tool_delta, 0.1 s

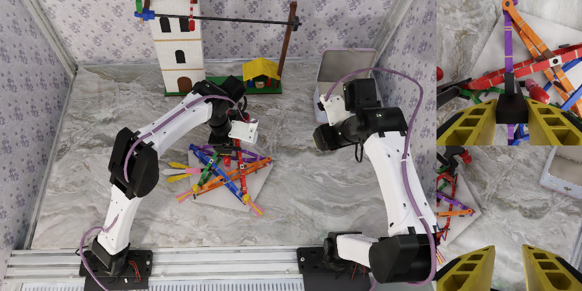R 274 737 430, -12 91 39, 95 0 31, 30. L 18 846 473, 25 97 -5, -21 1 -98, 30. Camera 953, -2 87 49, 100 2 0

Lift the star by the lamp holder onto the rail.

R500500500500500500501 L506499479500501500470
